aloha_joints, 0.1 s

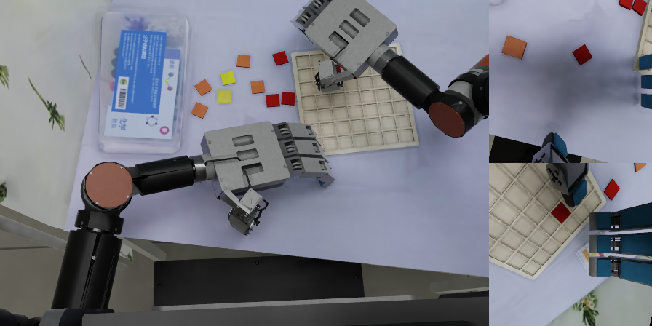R joints -17 90 109 56 -46 -59 -24, 546 -137 47, 18 -25 -95, -98 -14 -15, 17, tips -101 -69 134, -90 -97 126, -65 -113 122, -39 -128 118. L joints -83 -112 -76 94 -48 -66 -103, 270 -2 34, -12 15 -98, 70 -69 -20, 141, tips -105 37 147, -155 201 129, -125 218 128, -93 232 128. Camera 85 36 907, 28 -1 -96, -4 -100 0
[-1.442, -1.951, -1.322, 1.645, -0.844, -1.154, -1.790, 0.97, -0.105, 0.037, 0.147, -0.155, 0.201, 0.129, -0.125, 0.218, 0.128, -0.093, 0.232, 0.128, -0.302, 1.573, 1.910, 0.983, -0.808, -1.033, -0.425, 0.12, -0.101, -0.069, 0.134, -0.090, -0.097, 0.126, -0.065, -0.113, 0.122, -0.039, -0.128, 0.118]

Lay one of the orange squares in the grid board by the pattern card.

[-1.442, -1.951, -1.322, 1.645, -0.844, -1.154, -1.790, 0.98, -0.105, 0.038, 0.147, -0.154, 0.201, 0.130, -0.125, 0.218, 0.128, -0.093, 0.231, 0.129, -0.388, 1.623, 2.048, 0.913, -0.868, -0.971, -0.510, 0.14, -0.101, -0.069, 0.133, -0.090, -0.097, 0.126, -0.065, -0.113, 0.123, -0.039, -0.128, 0.118]
